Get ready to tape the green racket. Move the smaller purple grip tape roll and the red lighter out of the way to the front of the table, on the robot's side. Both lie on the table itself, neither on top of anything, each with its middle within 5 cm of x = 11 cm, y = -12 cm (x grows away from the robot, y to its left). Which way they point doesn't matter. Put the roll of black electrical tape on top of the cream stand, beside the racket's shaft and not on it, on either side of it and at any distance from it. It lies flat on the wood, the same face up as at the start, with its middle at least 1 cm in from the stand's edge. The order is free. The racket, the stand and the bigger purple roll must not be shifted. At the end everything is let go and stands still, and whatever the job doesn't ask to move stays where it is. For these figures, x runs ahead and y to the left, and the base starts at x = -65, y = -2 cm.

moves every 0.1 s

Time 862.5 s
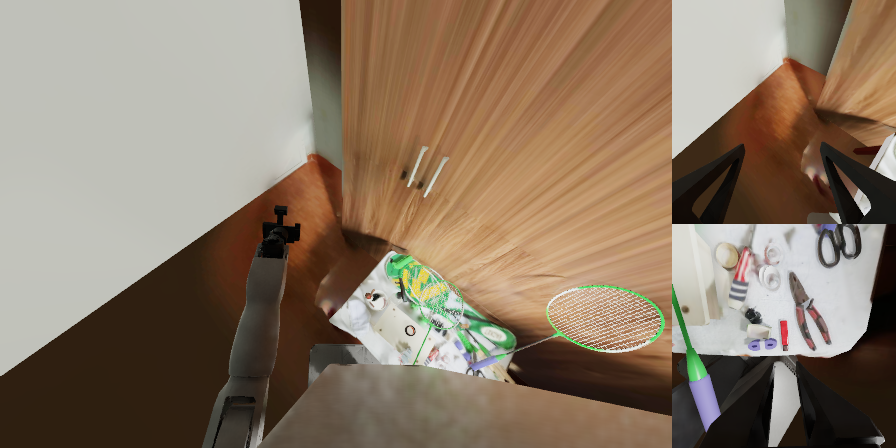C560 R595771200515597518576500434027e579624136 L443686358493564576599514497089e449651208 E500560

hold
hold
hold
hold
hold
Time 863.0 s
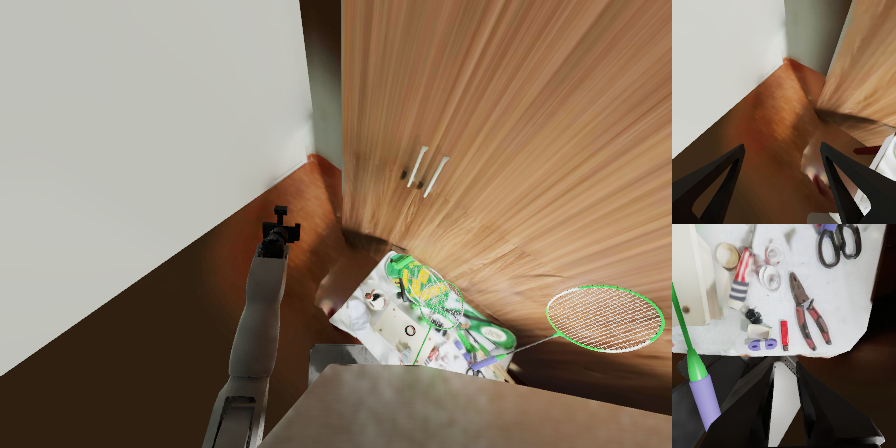C560 R595771200515597518576500434027e579624136 L443686358493564576599514497089e449651208 E500560

hold
hold
hold
hold
hold
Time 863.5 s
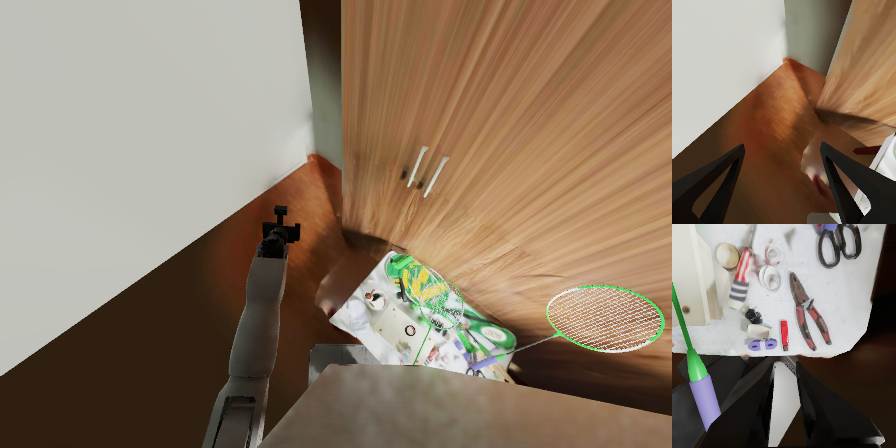C560 R595771200515597518576500434027e579624136 L443686358493564576599514497089e449651208 E500560

done
